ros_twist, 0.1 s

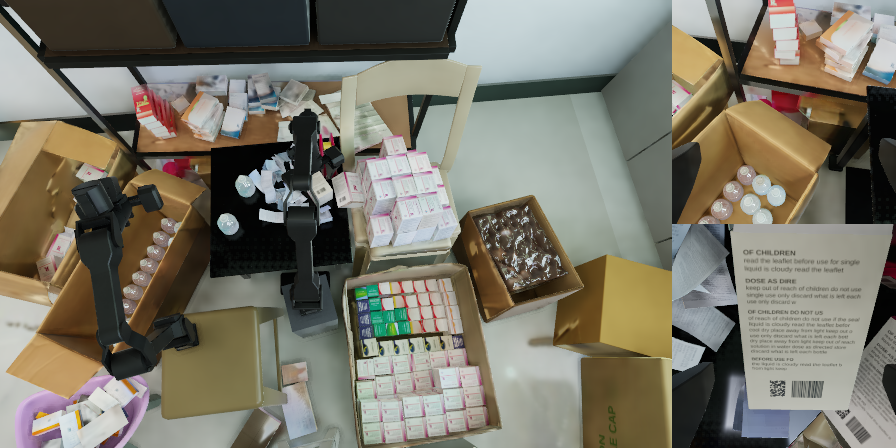R 335 -302 491, -24 -5 -97, 29 -96 -2, 80. L 354 184 684, 76 0 -65, -1 -100 -1, 86. Camera -170 -222 1656, 30 -8 -95, -27 -96 0

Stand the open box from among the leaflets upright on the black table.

right_twist: {linear: {x: -0.006, y: -0.003, z: -0.032}, angular: {x: -0.06, y: 0.16, z: 0.06}}
right_gripper: {position: 0.078}
left_twist: {linear: {x: 0.000, y: 0.000, z: 0.000}, angular: {x: 0.00, y: 0.00, z: 0.00}}
left_gripper: {position: 0.086}
